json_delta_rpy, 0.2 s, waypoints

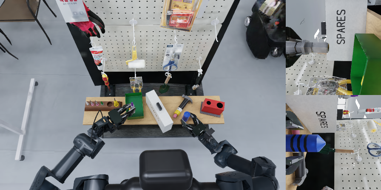R 421 -188 191, 77 63 10, 63 -78 0, 55. L 434 125 325, 57 -82 0, 82 57 0, 20. Camera 15 48 1322, 44 1 -90, -1 -100 -2

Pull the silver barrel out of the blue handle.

{"right": {"position": {"x": -13.0, "y": -9.3, "z": 11.8}}, "left": {"rotation": {"roll": 0.0, "pitch": 0.1, "yaw": 0.0}, "grip": 0.00}}
